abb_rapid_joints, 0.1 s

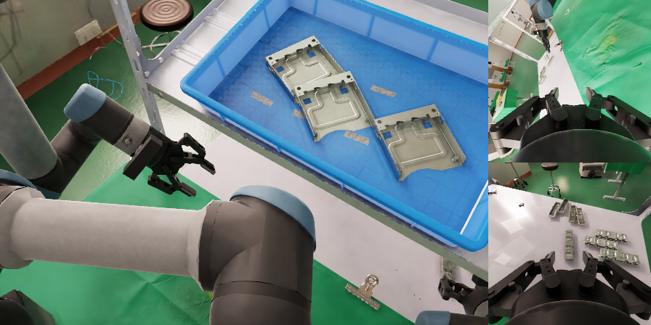R joints -224 -7 42 -130 -47 -83, 824 -631 -32, 51 45 -73, 65 -76 -1, 60. L joints -235 -39 128 -230 -86 51, 458 -146 113, 49 -59 -64, -78 3 -62, 59. Camera 249 -602 846, 35 48 -80, 81 -58 0
T_ROB_R: MoveAbsJ [-223.7,-6.7,41.9,-129.9,-47.3,-82.6], vmax, fine, tool0;
T_ROB_R: g_MoveTo 59.7;
T_ROB_L: MoveAbsJ [-235.1,-38.7,128.5,-229.9,-86.4,51.1], vmax, fine, tool0;
T_ROB_L: g_MoveTo 59.2;

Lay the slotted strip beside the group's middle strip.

T_ROB_R: MoveAbsJ [-223.7,-6.5,41.8,-129.9,-47.3,-82.6], vmax, fine, tool0;
T_ROB_R: g_MoveTo 59.8;
T_ROB_L: g_MoveTo 59.1;
